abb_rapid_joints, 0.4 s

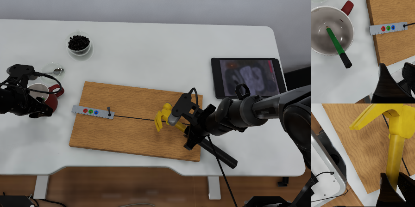R joints 29 112 -34 45 11 -73, 248 -142 93, 10 22 -97, 84 -54 -4, 22. L joints 12 105 -39 -50 34 71, 288 270 148, 14 -40 -91, -30 -89 34, 29. Camera -10 -8 844, 42 -4 -91, -1 -100 4
T_ROB_R: MoveAbsJ [29.0,111.7,-34.1,44.5,11.3,-73.1], vmax, fine, tool0;
T_ROB_R: g_MoveTo 22.4;
T_ROB_L: MoveAbsJ [12.5,105.2,-38.9,-50.4,33.7,71.0], vmax, fine, tool0;
T_ROB_L: g_MoveTo 28.8;

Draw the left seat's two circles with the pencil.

T_ROB_R: MoveAbsJ [31.4,110.5,-39.4,53.1,21.7,-69.1], vmax, fine, tool0;
T_ROB_R: g_MoveTo 0.0;
T_ROB_L: g_MoveTo 28.5;
